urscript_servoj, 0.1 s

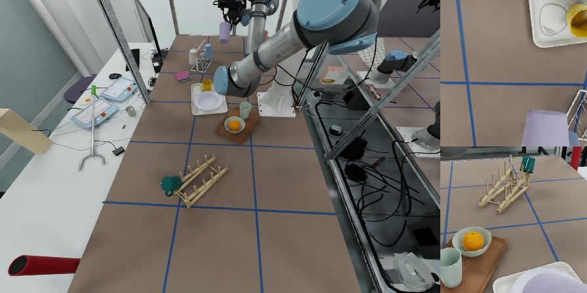R joints 57 -93 126 -21 136 15, 355 -274 421, 16 80 -58, 98 -18 2, 5. L joints -39 -164 -111 -70 -125 -170, 356 -133 548, 3 -53 -85, 100 1 3, 88. Camera 377 1048 914, 2 -57 -82, -100 -3 -1
servoj([0.9950, -1.6240, 2.1976, -0.3595, 2.3749, 0.2675]) # right
rq_move(239) # right
servoj([-0.6809, -2.8560, -1.9321, -1.2235, -2.1794, -2.9631]) # left
rq_move(0) # left

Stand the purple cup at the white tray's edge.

servoj([0.9240, -1.5028, 2.0933, -0.7047, 2.2579, 0.0246]) # right
rq_move(255) # right
